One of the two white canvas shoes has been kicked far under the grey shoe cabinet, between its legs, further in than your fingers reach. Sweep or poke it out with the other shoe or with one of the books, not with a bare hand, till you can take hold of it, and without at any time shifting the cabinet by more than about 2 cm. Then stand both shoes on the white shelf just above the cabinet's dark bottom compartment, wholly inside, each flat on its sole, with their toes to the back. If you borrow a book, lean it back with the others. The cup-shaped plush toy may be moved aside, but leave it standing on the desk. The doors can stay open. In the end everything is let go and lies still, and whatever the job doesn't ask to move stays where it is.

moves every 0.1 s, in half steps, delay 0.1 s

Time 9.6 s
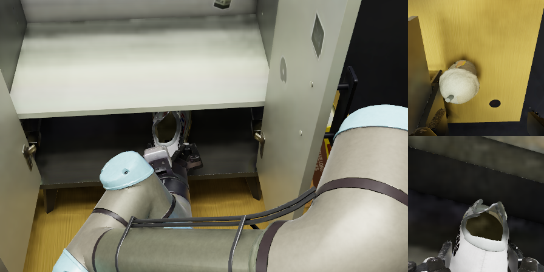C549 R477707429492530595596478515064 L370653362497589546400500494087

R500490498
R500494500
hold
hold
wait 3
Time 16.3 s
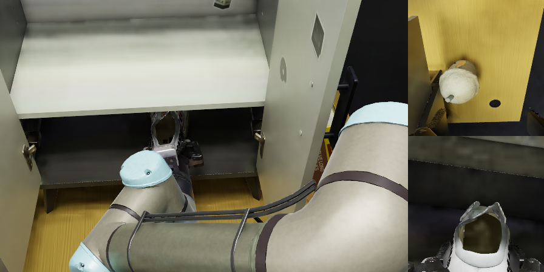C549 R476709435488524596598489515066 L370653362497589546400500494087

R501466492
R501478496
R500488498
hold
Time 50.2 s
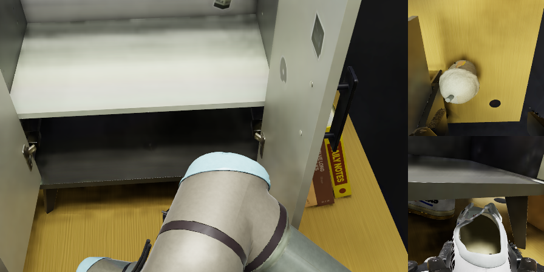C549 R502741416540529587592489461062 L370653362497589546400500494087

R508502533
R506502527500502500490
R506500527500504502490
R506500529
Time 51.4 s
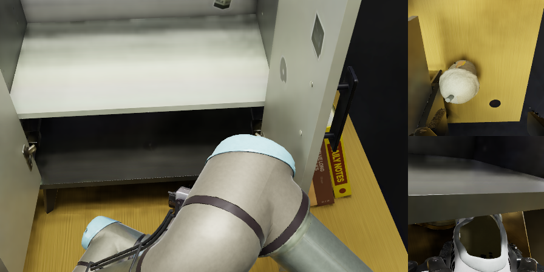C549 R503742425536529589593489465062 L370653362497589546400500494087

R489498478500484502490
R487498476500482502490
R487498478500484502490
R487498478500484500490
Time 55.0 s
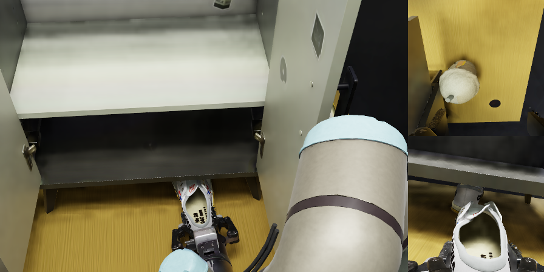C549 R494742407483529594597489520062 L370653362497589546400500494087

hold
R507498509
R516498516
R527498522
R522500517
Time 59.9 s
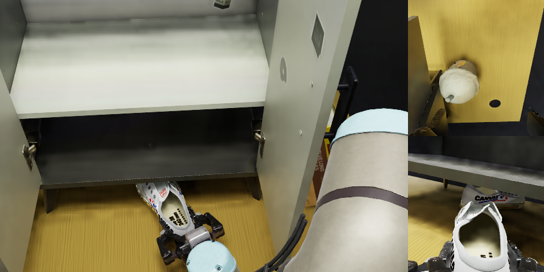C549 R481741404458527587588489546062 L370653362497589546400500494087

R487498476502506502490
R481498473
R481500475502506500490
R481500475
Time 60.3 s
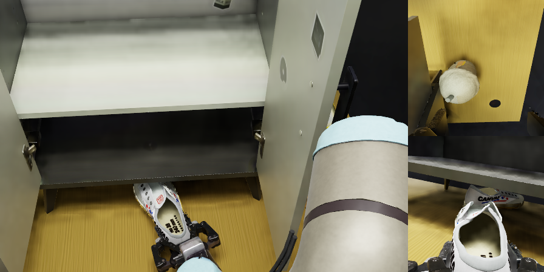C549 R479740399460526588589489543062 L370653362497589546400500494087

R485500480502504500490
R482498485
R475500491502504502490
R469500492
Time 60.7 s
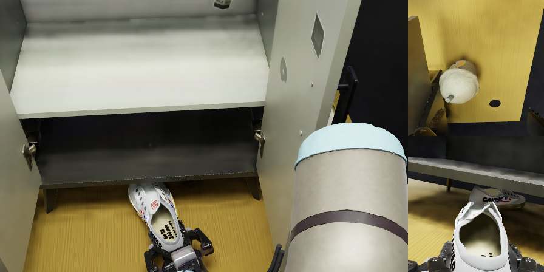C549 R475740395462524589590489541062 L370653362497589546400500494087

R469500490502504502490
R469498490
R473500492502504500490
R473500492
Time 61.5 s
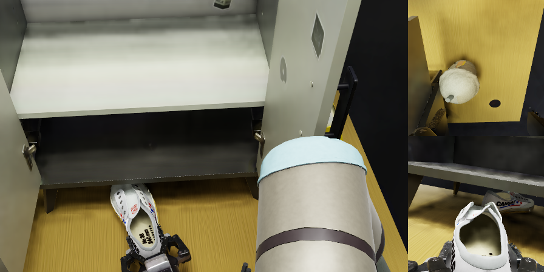C549 R464740392465522591592489538062 L370653362497589546400500494087

R473500494
R475502492502504500490
R477502493
R475500492
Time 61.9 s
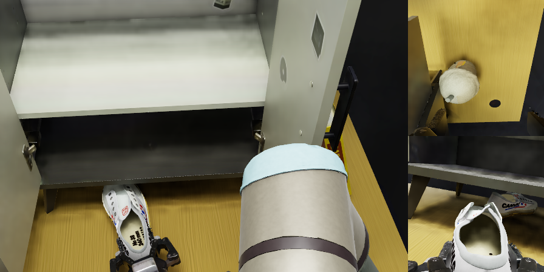C549 R459740391466521592593489536062 L370653362497589546400500494087

R478500495502502502490
R480500495
R482500498
R482500498
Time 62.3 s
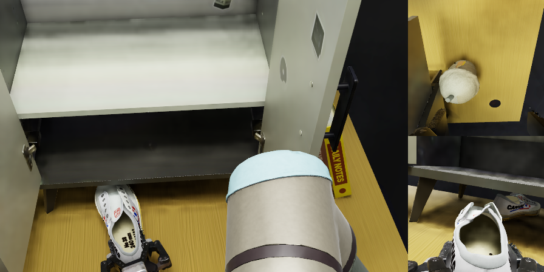C549 R455740390467520592593490536062 L370653362497589546400500494087

R486500496500502500490
R486502496
R490500497
R490502499502502500490
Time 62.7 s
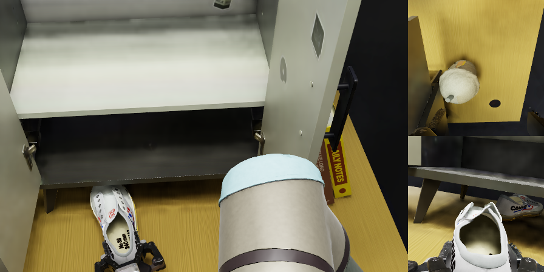C549 R453739389468520592593490535062 L370653362497589546400500494087

R492500499
R490500499
R492500499
R492502499
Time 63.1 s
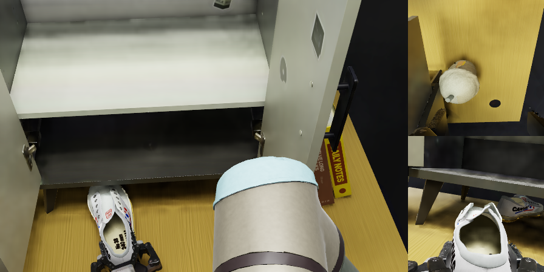C549 R451739389468519593593490534062 L370653362497589546400500494087

R494502499
R494500497
R494500497
R494500499
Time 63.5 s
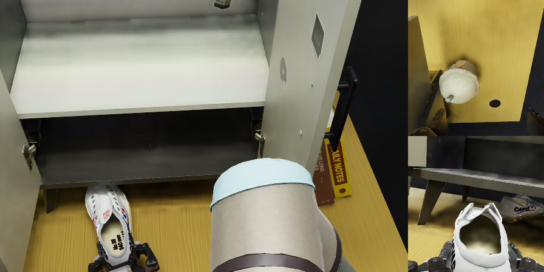C549 R450739388468519593593490534062 L370653362497589546400500494087

R494502499
R496502499
R496502499500502500490
R496500499
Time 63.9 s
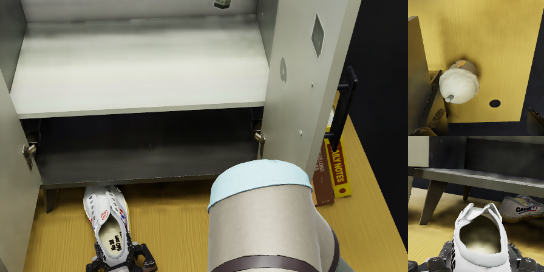C549 R449739388468519593593490534062 L370653362497589546400500494087

R494500499
R494500499
R494502499
hold
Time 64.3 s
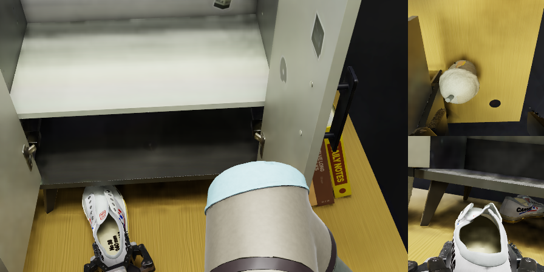C549 R448739388469519593594490534062 L370653362497589546400500494087

hold
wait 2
R496500512502502500490
R493502523
R489502533
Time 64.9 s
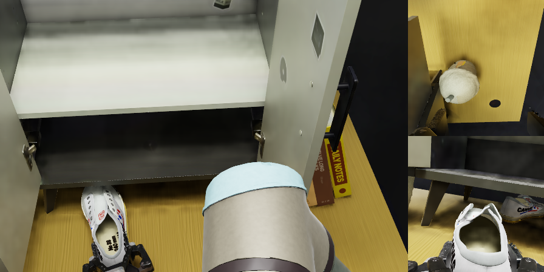C549 R447739389469519593594490533062 L370653362497589546400500494087

R490502529
R490502529
R490502529502502500490
R489502533
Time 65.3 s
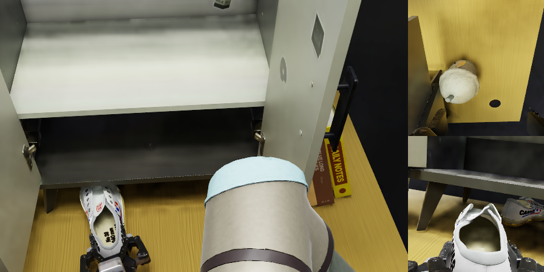C549 R445740395470518594594490532062 L370653362497589546400500494087

R489502533
R489502533
R493502521
R493502521502500500490
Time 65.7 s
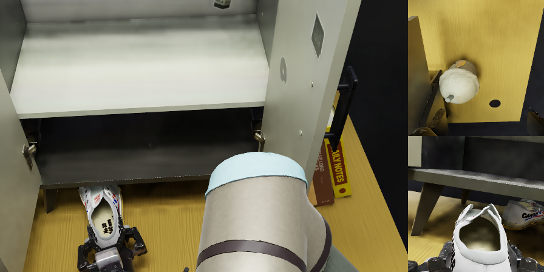C549 R443740400470518594594490532062 L370653362497589546400500494087

R492502525
R489502533504502501490
R489502533
R489502533
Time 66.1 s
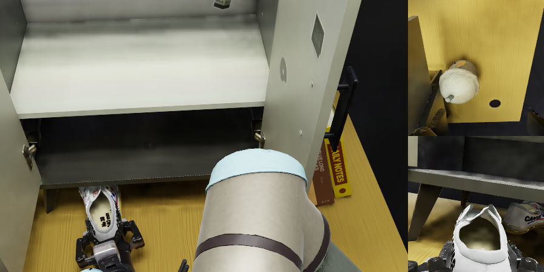C549 R441740405471516594594489531062 L370653362497589546400500494087

R495500524
R493500521
R492502525
R489502533502502500490
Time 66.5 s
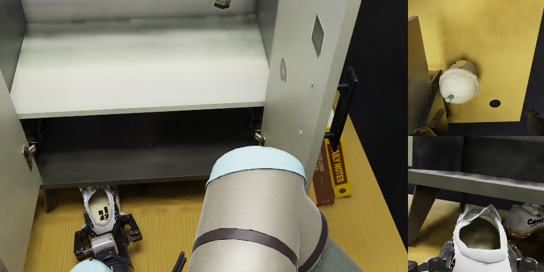C549 R440740409471516594595489531062 L370653362497589546400500494087

R489504533
R490502531
R493502523
R495500524
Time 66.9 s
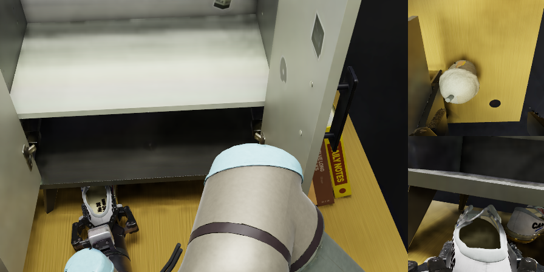C549 R438741414472515595595489530062 L370653362497589546400500494087

R494502527502502500490
R493502533
R493502533
R494500531
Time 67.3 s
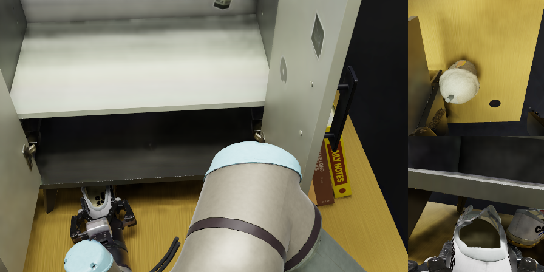C549 R437741419472514595595489529062 L370653362497589546400500494087

R496500532500502500490
R496502532500504500490
R497502534
R497502534500504500490
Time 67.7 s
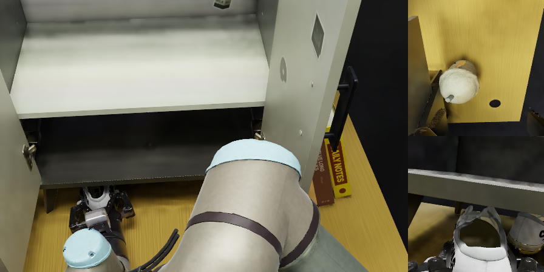C549 R435741425474514596596490528062 L370653362497589546400500494087

R498500528
R496500528
R498500530500504500490
R497500534
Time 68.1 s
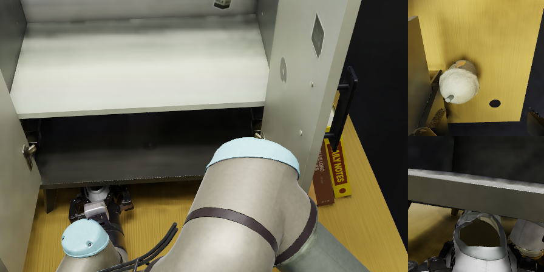C549 R435741430475514596596490526062 L370653362497589546400500494087

R497500534
R498502528
R498502528500504500490
R500502530
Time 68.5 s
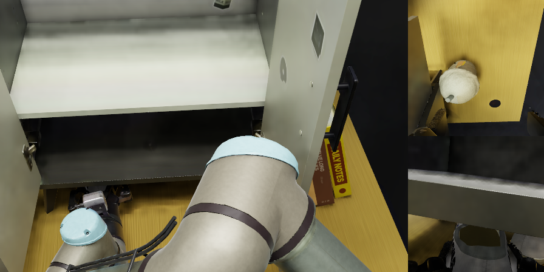C549 R434741435477514596596490525062 L370653362497589546400500494087

R499500536500506500490
R499500534
R499500522
R512502504500508500490
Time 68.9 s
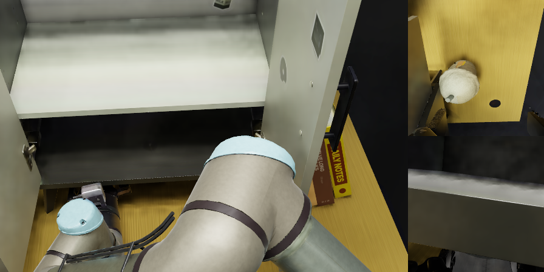C549 R433741441479514597597490522062 L370653362497589546400500494087

R522502489500512500490
R527500480500514500490
R520500485500508500490
R520498485500510500490
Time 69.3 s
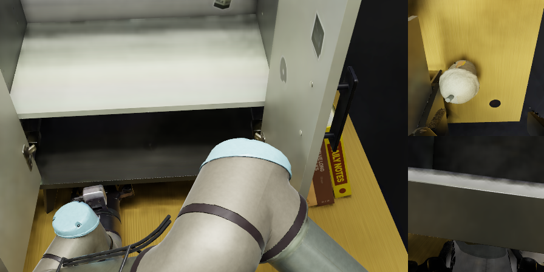C549 R437741439486514598598490516062 L370653362497589546400500494087

R522498485500512500490
R525498479500514500490
R518500486500510500490
R518500484500506500490
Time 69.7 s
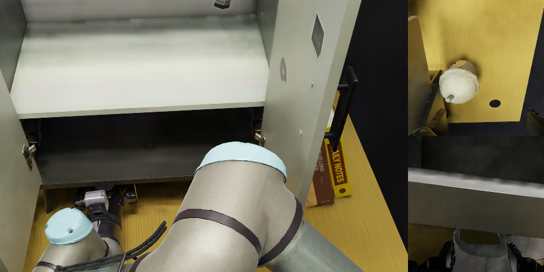C549 R441741436493514599599490509062 L370653362497589546400500494087

R521500483500506500490
R525500477
R523498479500506500490
R523498479
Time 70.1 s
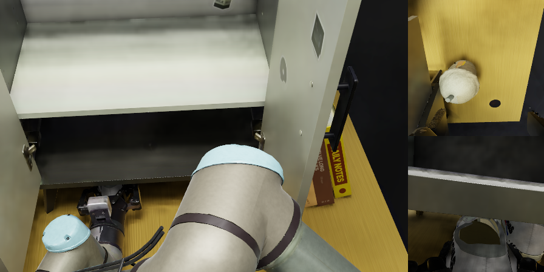C549 R445741432497514599599490505062 L370653362497589546400500494087

R523498479498504500490
R527498478
R525498479498504500490
R527498480
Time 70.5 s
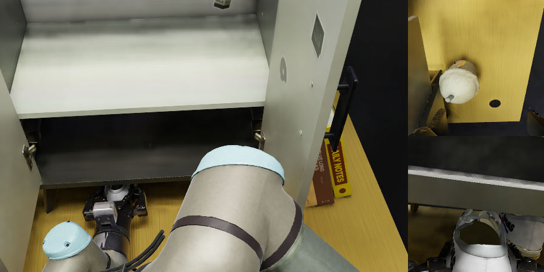C549 R450741428499515599599489503062 L370653362497589546400500494087

R525498481
R529498482
R527496483498502502490
R527496483
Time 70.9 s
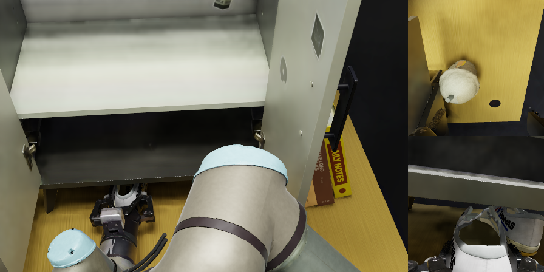C549 R454741425500516599599489502062 L370653362497589546400500494087

R527498481
R527498481
R527498483
R523496481
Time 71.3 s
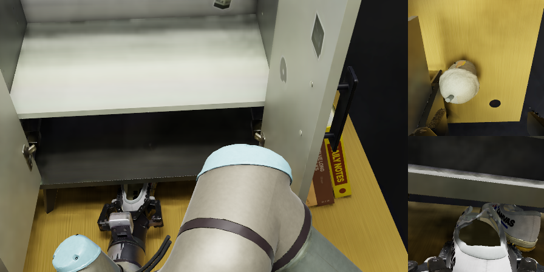C549 R459741421500516599599490502062 L370653362497589546400500494087

R523496477498502500490
R522498475
R524498475
R517498480
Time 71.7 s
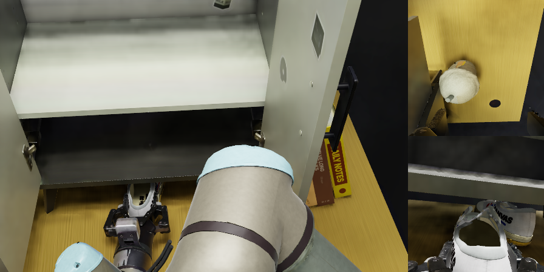C549 R463741417501517598599490501062 L370653362497589546400500494087

R513496478498498500490
R509496475
R510496469496498499490
R508498469496498499490
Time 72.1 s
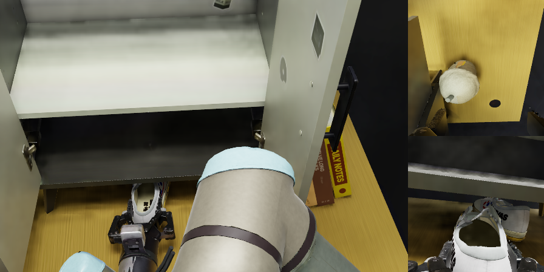C549 R465741413500518598599489502062 L370653362497589546400500494087

R511498467
R508498471
R508496471498498502490
R510496471
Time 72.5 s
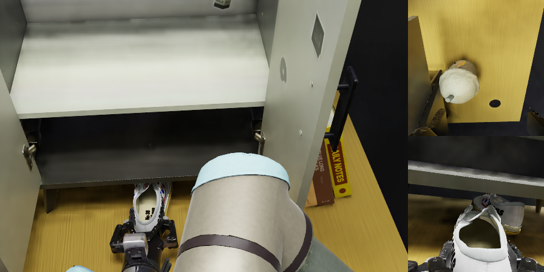C549 R466741408499520598599489503062 L370653362497589546400500494087

R511496467498496500490
R510498469
R508496469498498500490
R508498471
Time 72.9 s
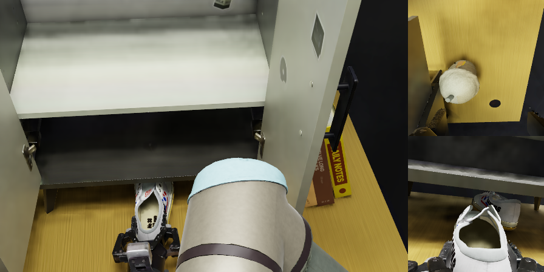C549 R468740401497521598599489505062 L370653362497589546400500494087

R514498474496498499490
R520500474
R524498475496496499490
R522498475
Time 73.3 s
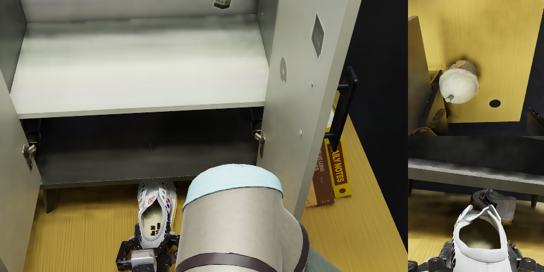C549 R471740396496523597599489506062 L370653362497589546400500494087

R521498477
R517498480498498500490
R524498487
R529498494
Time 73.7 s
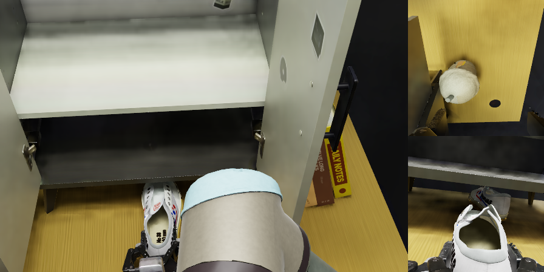C549 R474740393495524597599489508062 L370653362497589546400500494087

R533500496
R533500496498498502490
R533500496
R531498498
